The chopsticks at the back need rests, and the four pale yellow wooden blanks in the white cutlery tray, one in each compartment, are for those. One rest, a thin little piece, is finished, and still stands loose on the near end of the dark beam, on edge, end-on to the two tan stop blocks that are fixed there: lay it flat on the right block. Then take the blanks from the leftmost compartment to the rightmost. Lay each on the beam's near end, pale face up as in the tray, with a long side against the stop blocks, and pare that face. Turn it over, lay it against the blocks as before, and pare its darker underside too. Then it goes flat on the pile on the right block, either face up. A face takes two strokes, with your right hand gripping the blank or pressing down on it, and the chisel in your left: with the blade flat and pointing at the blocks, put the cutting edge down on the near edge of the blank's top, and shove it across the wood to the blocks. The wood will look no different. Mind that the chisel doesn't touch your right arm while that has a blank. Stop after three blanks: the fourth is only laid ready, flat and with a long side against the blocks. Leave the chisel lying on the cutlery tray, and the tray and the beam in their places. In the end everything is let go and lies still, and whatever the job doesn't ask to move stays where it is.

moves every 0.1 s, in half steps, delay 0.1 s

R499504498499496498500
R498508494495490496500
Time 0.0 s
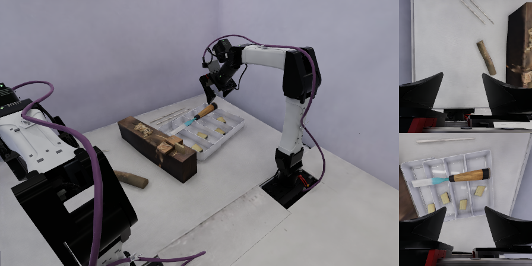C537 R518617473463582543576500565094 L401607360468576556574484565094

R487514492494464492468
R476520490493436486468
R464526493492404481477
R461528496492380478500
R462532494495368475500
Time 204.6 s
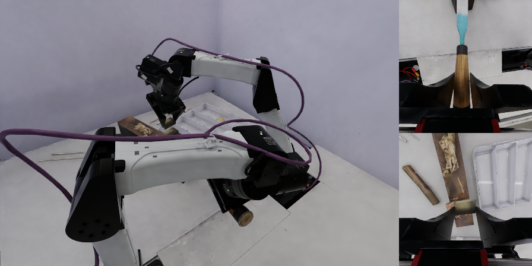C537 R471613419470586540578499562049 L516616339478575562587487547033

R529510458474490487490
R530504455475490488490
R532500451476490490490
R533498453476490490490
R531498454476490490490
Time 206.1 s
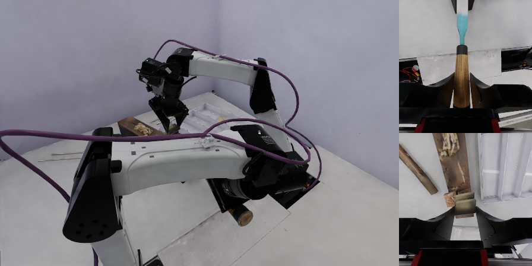C537 R475615414476593527576501565049 L515615339479575562587486547033

R498496504
R498500504
R497504502
R497504502
R497504502
R496504505
R498504504
R497504502
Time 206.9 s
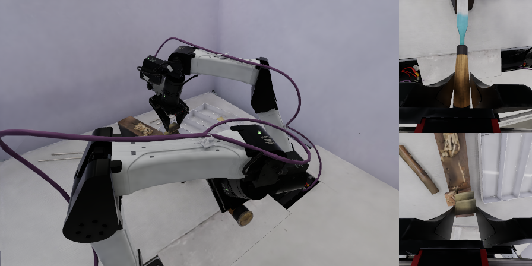C537 R475614414474593527576502565049 L515615339479575562587486547033

R498504501
R499504503
R499504503
R497508502503502501490
R494510502
R492518503
R492518503501502504490
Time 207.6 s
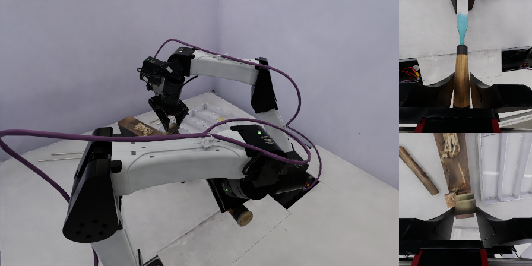C537 R475615414474592528576502565049 L515615339479575562587486547033

R497522502501500502490
R503520501
R503510498500500500528
R504510499499500498528
R504508499501500497524
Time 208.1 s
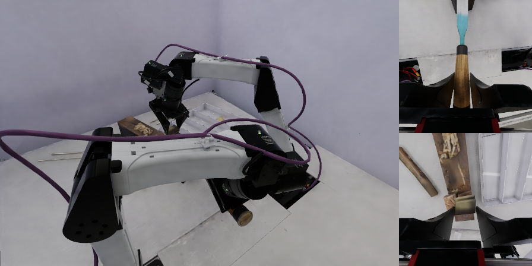C537 R474617414473592528576502565063 L515615339479575562587486547033

R503504498
R513488494504502499500
R520470491508504502500
R531454481511504505500
R540438473512502506500
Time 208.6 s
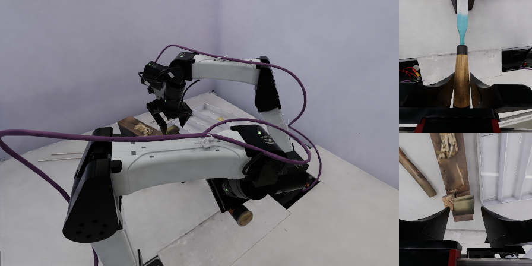C537 R475617414473591530576501565075 L515615339479575562587486547033

R538442478509508506500
R535452491506512505500
R544478528504534502500
R553492559504550502500
R578498599503576501500
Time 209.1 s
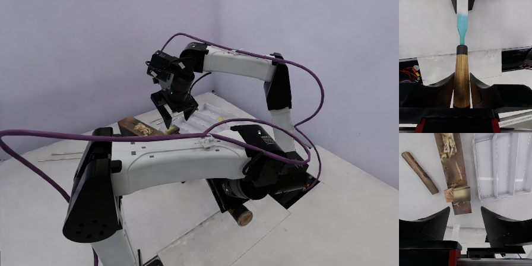C537 R480608413470588537579501562075 L515615339479575562587486547033

R602498634506596501500
R618498657507610500500
R627502660508614497500
R616522665508616502500
R603542670512616506500
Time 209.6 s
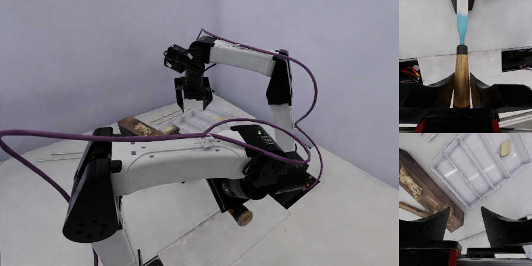C537 R497608439493586550599502510075 L515615339479575562587486547033

R596580672511616505500
R598614670510616500500
R597632659508612497496
R598640649505608494500
R583626620503590493500
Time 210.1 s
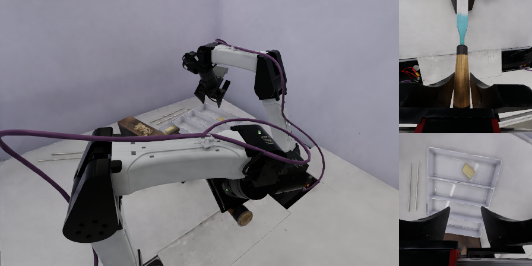C537 R515620468524584548586504449075 L515615339479575562587486547033

R569604600503572493500
R549566564502546492500
R536536538499528491500
R523516516499516491500
R521508502497510492500
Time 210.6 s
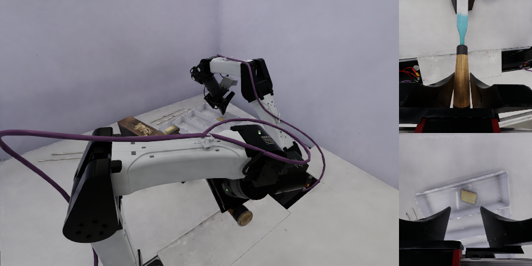C537 R526640489543583535558503419072 L515615339479575562587486547033

R520508494496508491500
R520510494495506489500
R520510494495506489500
R520510494493506490500
R517510493494506492500
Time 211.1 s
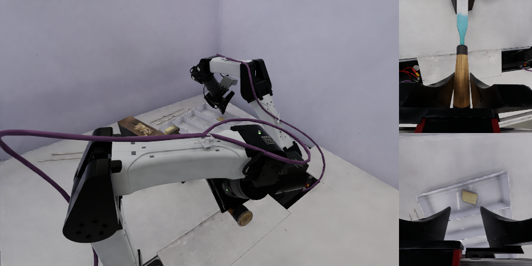C537 R527640489544583534557503418072 L515615339479575562587486547033

R514510495495504493500
R511504498
R504500499
hold
hold
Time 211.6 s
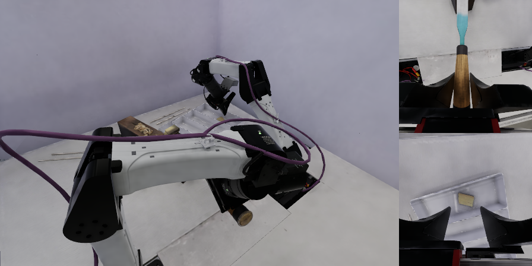C537 R529641488548582531555499417072 L515615339478575562587486547033

hold
R495508506501500504500
R492518510503502508500
R494536512502504511500
R495554513502506513500
R497566507500504510500
R496566505500504510500
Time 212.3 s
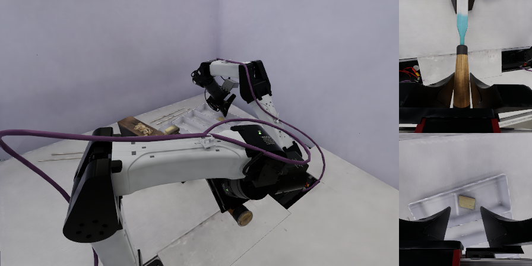C537 R530645489548582531554500416072 L515615339478575562587486547033

R490554500500502510500
R489546495498500508500
R490534492496500508500
R492526491496500508500
R490518492496500508500
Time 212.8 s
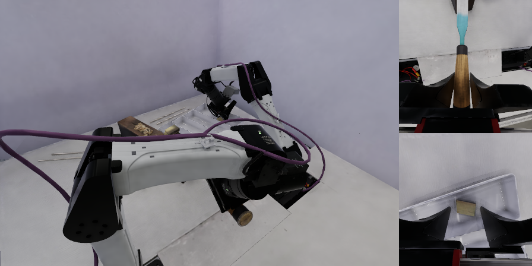C537 R531652489549582530553500415072 L515615339478575562587486547033

R490518492495500506500
R492516491495500506500
R490516492495500506500
R490516492495500506500
R493514493496500505500
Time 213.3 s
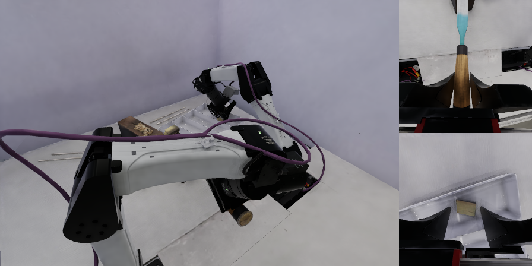C537 R531653489548582530553500415072 L515615339478575562587486547033

R494512495
R498510497
R497504499
hold
hold
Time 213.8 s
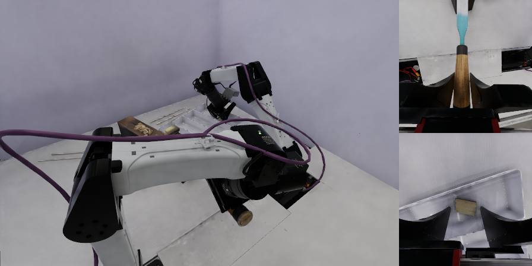C537 R530655488546584528553500415072 L515615339478575562587486547033

hold
hold
R502500499500500500464
R502500499500500500464
R502498499500500500473
R500496500500500500489
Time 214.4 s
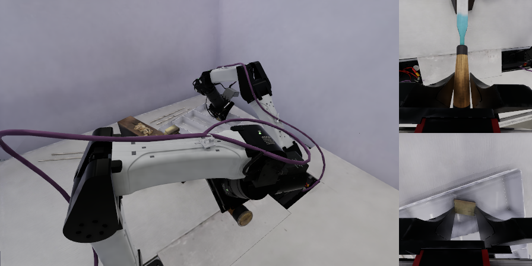C537 R530655488546584528553500415048 L515615339478575562587486547033

R501496502500500500489
R500496500500500500489
R499496503
R499494503503500501490
R502486499500500500490
R505478494499500498490
R505446482496494498490
R504414471494488495490
R488376450497464499490
R471344433503442505490
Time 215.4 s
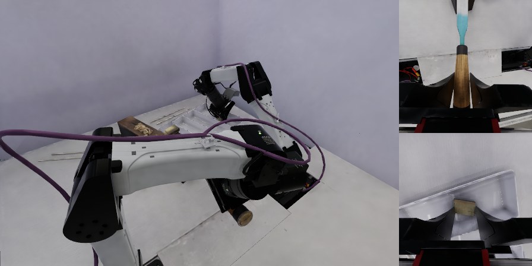C537 R531653486548584526553496416048 L515615339478575562587486547033

R452324380502410506490
R434324344500388507490
R417358317500372507490
R410396307503366508490
R408442303502364506490
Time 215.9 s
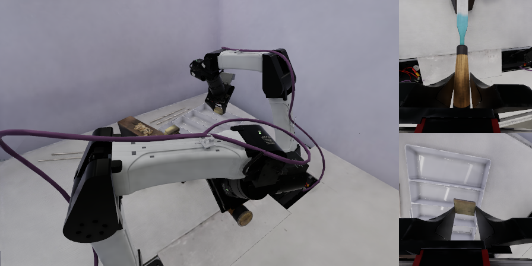C537 R523625461525585546589498455048 L515615339478575562587486547033

R402468305502362506490
R395482312502362506490
R387486315500360507490
R381486327500362507490
R376484335500364507490
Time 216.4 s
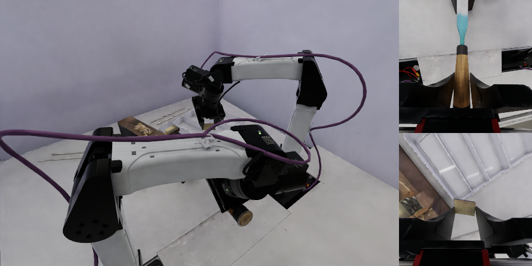C537 R506621422484587547593498536048 L515615339478575562587486547033

R386484363500384507490
R394486386499402506490
R408486430498432508490
R418484459498454511490
R438488480500474514490
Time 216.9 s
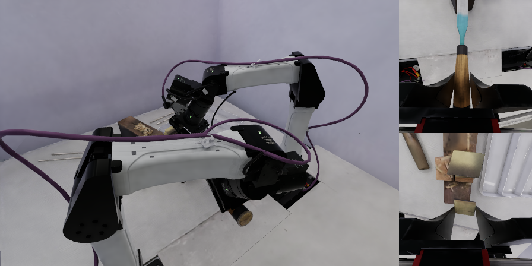C537 R491622401464589527557498582048 L515615339478575562587486547033

R445492487501484519490
R454500490501490519490
R462510490500492517490
R471518493500492510490
R473518497500490507490
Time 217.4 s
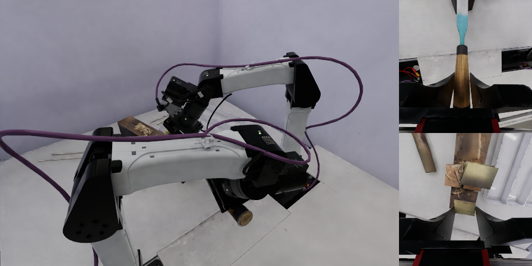C537 R486624400459588525553500585048 L515615339478575562587486547033

R467512501500490507490
R463512506500490510490
R467512506500492507490
R471508508500494507490
R477502506500496507490
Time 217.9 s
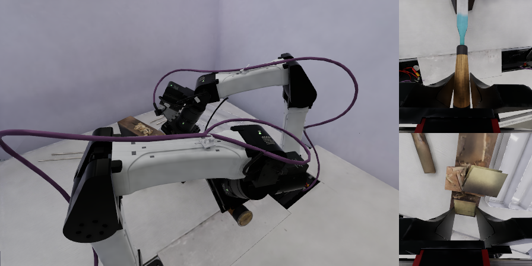C537 R484628400459588524551500586048 L515615339478575562587486547033

R480498502500496507490
R480494499498496508490
R480494499500494510490
R480494499500494510490
R481494501501496509490
R484494501500496507490
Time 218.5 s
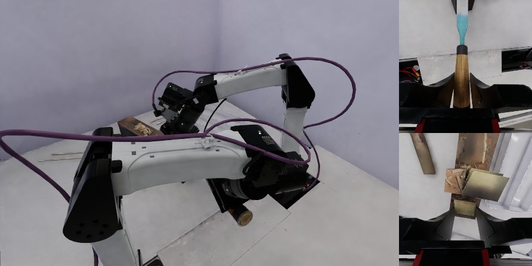C537 R483629401459588524550501586048 L515615339478575562587486547033

R490494500
R494496499
hold
hold
hold
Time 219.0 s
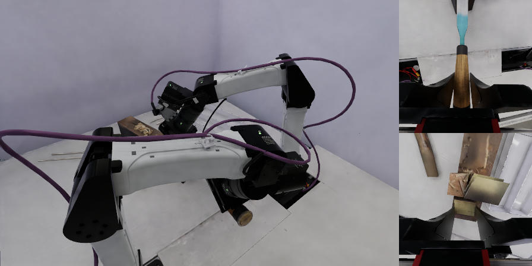C537 R481628401456587523549502587048 L515615339478575562587486547033

hold
R495500503
R490502507500498500490
R485504513
R480506516
R480502514
R483496507
R488494504501502504490
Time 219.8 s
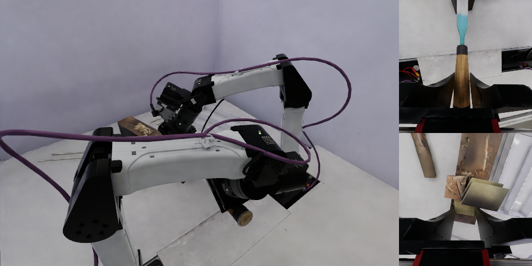C537 R480630403457587522548501588048 L515615339478575562587486547033

R489494502
R488496501
R488500501
R490500500
R493502500
R493502500
R491502501
R493502500
R491502501
R491500501
R493502500
R493502500
R493502500
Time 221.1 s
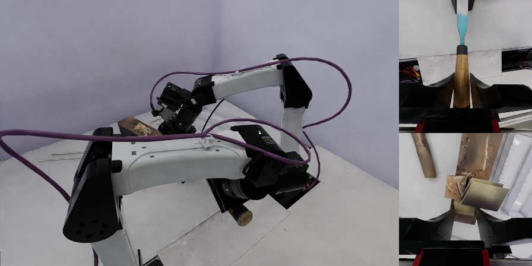C537 R480630403456587522548502588048 L515615339478575562587486547033

R491500501
R493500500
R493500500
R493500500
R492502503
R496500501501502502521
R497500499501500502521
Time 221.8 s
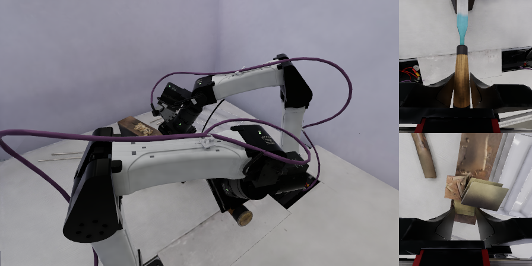C537 R480630403456587523549502587048 L515615339478575562587486547033

R499498498501500502519
R508496502
R513488501504500499500
R519478499506500501500
R522470497507500503500
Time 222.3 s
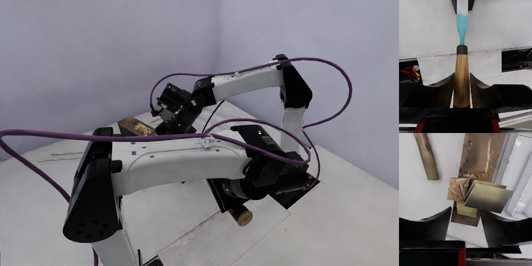C537 R479630402454586522549504587068 L515615339478575562587486547033

R524458496508500504500
R523458494508500504500
R522458492505498504500
R523466491
R526476492
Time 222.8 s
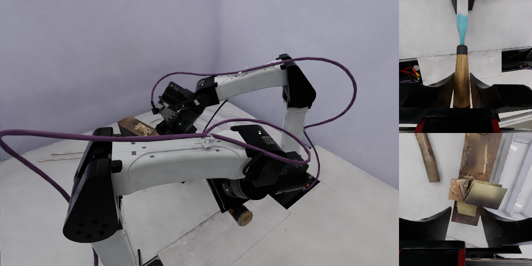C537 R478628402451583525550503587068 L515615339478575562587486547033

R527480493
R527480493
R526478492
R526480492
R524488493501498494500
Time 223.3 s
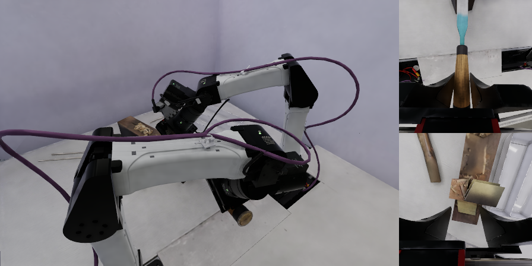C537 R479626402450583525550504587068 L515615339478575562587486547033

R519498496500498493500
R513506501500500493500
R506508501
R498504501
R496502501
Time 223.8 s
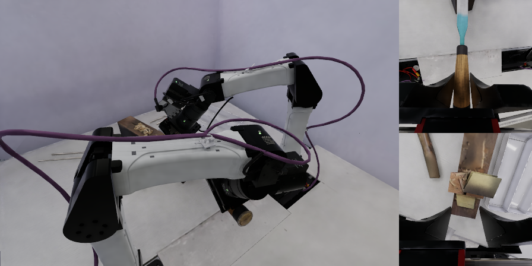C537 R482625401452584525549502587068 L515615339478575562587486547033

R494502502
R494500502
R494500502
R494500502
R494500502
R494500502
R494500502
R496500501
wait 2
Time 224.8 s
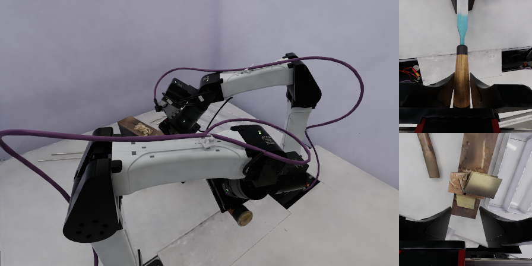C537 R482625401452584525549502587068 L515615339478575562587486547033

hold
R496498501
R496496501
R504484499501500502500
R513474498503502501500
R523456494506502501500
R532440490507502503500
R533432494507502507500
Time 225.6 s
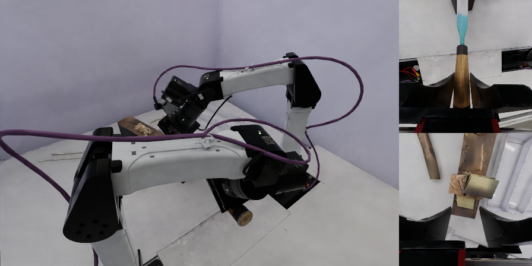C537 R481623401452583526550501587068 L515615339478575562587486547033

R533428502505504511500
R544440543505510511500
R555456576504516509500
R577468626505526507500
R597480662504532502500 L501500502
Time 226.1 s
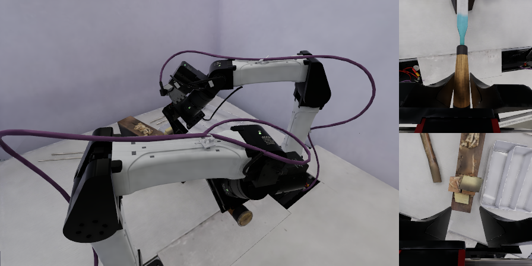C537 R485612407447578532554502584068 L515615339478575562587486547033

R606486675503534501500 L507500510500508500490
R604488676502534503500 L512500518501512502490
R602488675502534503500 L521498551504522502490
R599488675502532503500 L527496581506532501490
R595484673505532504500 L524492634508538502490
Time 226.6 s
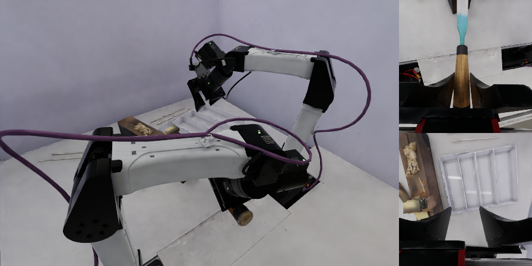C537 R506608445459576550578501562068 L517615341481576563590488542033

R586480674506532505500 L521486668514546503490
R571482655505528504500 L519480693516550501490
R561484635503526505500 L520478705516554499490
R539488592502516503500 L526482710515556497490
R524490559502508503500 L532488716515558497490
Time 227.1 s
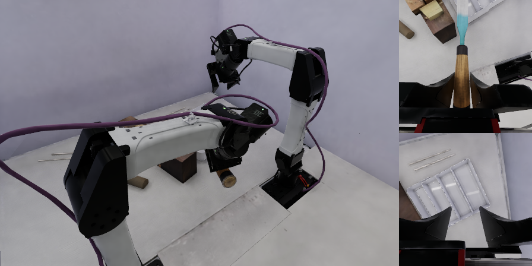C537 R524605478474575562592500538068 L513616371487573567596493526033

R509494528 L541488722520560494490
R501494512 L547478730525562487490
R499496506 L546480733527560483490
R498496504 L544488732529560482490
L540498723529556482490
